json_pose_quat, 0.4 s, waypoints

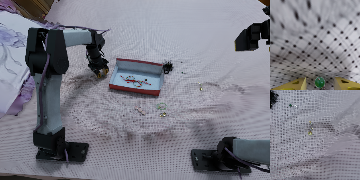R 275 -356 314, 50 -1 -86, 0 -100 1, 94. L 428 239 12, -6 -5 -100, 69 -72 -1, 27. Camera -69 -5 548, 59 6 -81, 6 -100 -3
{"right": {"position": [0.275, -0.356, 0.314], "rotation": [0.006, 0.965, 0.002, 0.261], "gripper": 0.094}, "left": {"position": [0.428, 0.239, 0.012], "rotation": [0.011, 0.928, 0.371, -0.039], "gripper": 0.027}}

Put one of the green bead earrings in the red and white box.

{"left": {"position": [0.429, 0.240, 0.012], "rotation": [0.011, 0.928, 0.370, -0.039], "gripper": 0.000}}
